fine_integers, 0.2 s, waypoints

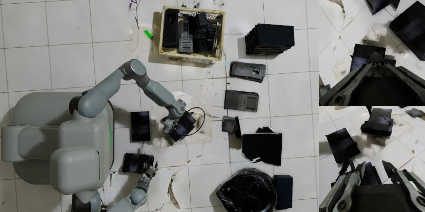R 303 -160 115, 31 57 -76, 88 -47 0, 52. L 409 41 114, -10 -49 -87, -81 54 -21, 0. Camera 299 240 2021, 3 -2 -100, 100 -1 3
30347,-16004,11458,-22803,-13669,-8361,5200,40949,4132,11396,12390,-24643,5768,0

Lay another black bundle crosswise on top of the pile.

28330,-17987,11458,-22492,-14149,-8056,5045,37923,1158,11396,12536,-24027,5626,0
